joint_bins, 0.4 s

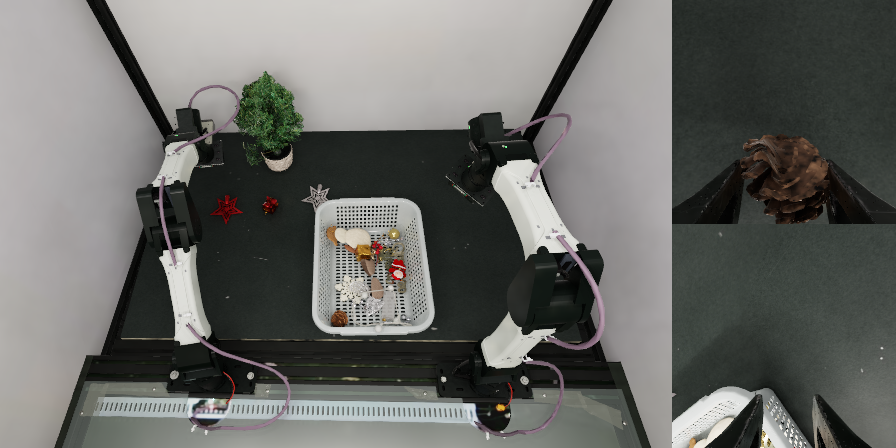R joints 5 94 89 -60 0 45, 390 -269 200, 43 4 -90, -57 -76 -31, 26. L joints 10 142 125 -37 2 3, 614 406 66, 58 7 -81, 11 -99 0, 42. Camera -182 -16 941, 54 4 -84, 2 -100 -4

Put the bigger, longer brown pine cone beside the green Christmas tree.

128 128 128 128 128 128 71 128 135 130 132 128 128 101
